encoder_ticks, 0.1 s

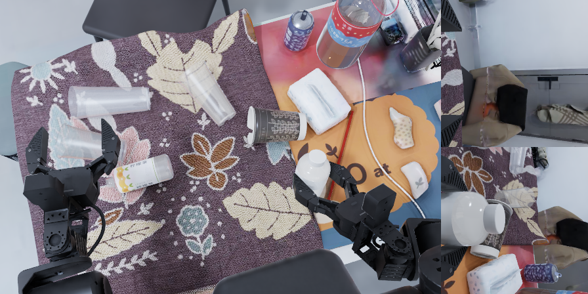R joints -42 -91 124 -149 -43 -32 -53, 267 -197 121, 82 27 -50, 18 -96 -23, 71. L joints 7 9 15 -157 14 69 -10, 480 234 265, 95 -15 -26, -16 -99 0, 108. Camera 159 40 1030, 23 -7 -97, -30 -95 0
1565,1012,3454,352,1560,1682,1449,71,2129,2145,2215,267,2208,2832,1935,108

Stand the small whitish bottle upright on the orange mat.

1619,1024,3519,572,1782,1433,1385,65,2129,2145,2215,267,2208,2832,1935,108
